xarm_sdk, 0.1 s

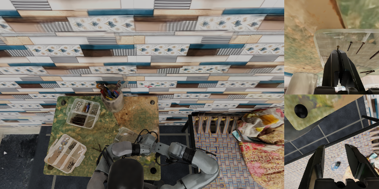R 182 -177 96, -2 0 -100, 90 -44 -2, 35. L 276 -5 24, 16 34 -93, -90 44 1, 1. Camera 29 -46 1142, 44 3 -90, 4 -100 -1
right.set_servo_cartesian([182.1, -176.8, 95.7, -178.9, 0.2, 64.0])
right.set_gripper_position(360)
left.set_servo_cartesian([276.2, -4.6, 23.6, 179.5, 22.0, -116.5])
left.set_gripper_position(7)

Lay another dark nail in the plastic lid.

right.set_servo_cartesian([181.9, -176.7, 95.6, -178.9, 0.2, 64.1])
right.set_gripper_position(363)
left.set_servo_cartesian([275.1, -3.8, 17.5, 179.1, 21.8, -116.8])
left.set_gripper_position(0)
